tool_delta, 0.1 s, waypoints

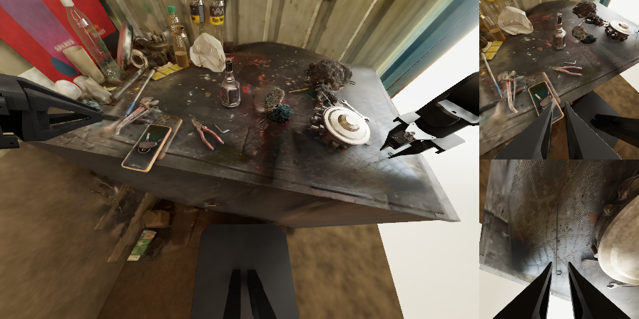R 408 305 202, 0 100 -1, -35 1 94, 25. L -265 164 189, 49 65 58, 77 0 -64, 19. Base. Camera 352, 0 86 50, 100 0 0

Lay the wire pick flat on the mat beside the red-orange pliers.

R499498504500500500501 L500500500498500500501 B500500500
